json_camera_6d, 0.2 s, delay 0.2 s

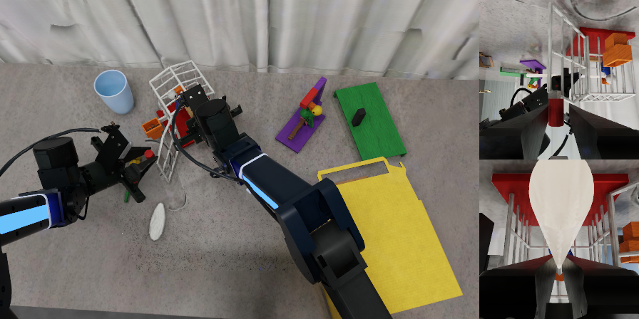R -101 -102 895, -42 -42 81, -85 49 -19, 5. L -187 -8 780, 68 -35 64, -65 -70 31, 24. Camera 873, -2 -39 -92
{"right": {"position": [-0.101, -0.102, 0.895], "rotation": [0.318, 0.765, 0.560, -0.850, 0.492, -0.190], "gripper": 0.005}, "left": {"position": [-0.187, -0.008, 0.780], "rotation": [-0.339, 0.627, 0.701, -0.648, -0.696, 0.310], "gripper": 0.024}}

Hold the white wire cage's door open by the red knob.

{"right": {"position": [-0.101, -0.110, 0.876], "rotation": [0.317, 0.763, 0.562, -0.849, 0.493, -0.190], "gripper": 0.000}, "left": {"position": [-0.187, -0.008, 0.780], "rotation": [-0.339, 0.627, 0.701, -0.648, -0.696, 0.310], "gripper": 0.024}}
